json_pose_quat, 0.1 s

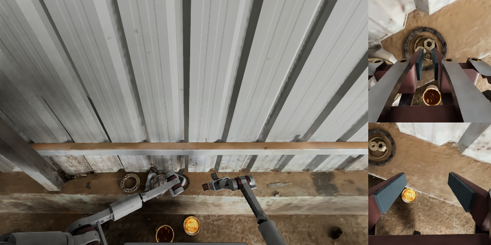R 561 -145 90, 44 13 -89, 34 -94 3, 67. L 587 27 60, 36 -12 -92, -42 -90 -4, 14. Base. Camera 113 -1 1037, 70 1 -71, 0 -100 -1
{"right": {"position": [0.561, -0.145, 0.090], "rotation": [0.029, -0.957, -0.172, -0.233], "gripper": 0.067}, "left": {"position": [0.587, 0.027, 0.060], "rotation": [0.021, 0.957, -0.218, 0.193], "gripper": 0.014}, "base": [0.000, 0.000, 0.000]}

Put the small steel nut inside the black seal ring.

{"right": {"rotation": [0.029, -0.957, -0.172, -0.232], "gripper": 0.066}, "left": {"position": [0.587, 0.025, 0.050], "rotation": [0.021, 0.956, -0.218, 0.193], "gripper": 0.010}, "base": [0.000, 0.000, -0.001]}
